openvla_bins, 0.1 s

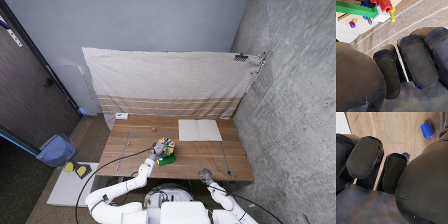R 323 557 1167, 35 45 82, 39 73 -56, 55, tips -19 -134 239, -17 -196 239, 4 -138 136, 28 -137 128, 36 -151 114. L -27 306 1142, 20 31 93, -4 -94 33, 91, tips -68 119 222, -69 223 220, -24 140 124, -1 144 121, 16 150 113. Camera 1317, 1 -67 -74

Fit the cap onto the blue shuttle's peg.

130 130 128 128 130 128 157 128 128 128 128 128 128 128 128 128 128 128 128 128 128 128 128 128 128 128 128 128 251 128 128 128 128 128 128 128 128 128 128 128 128 128 128 128
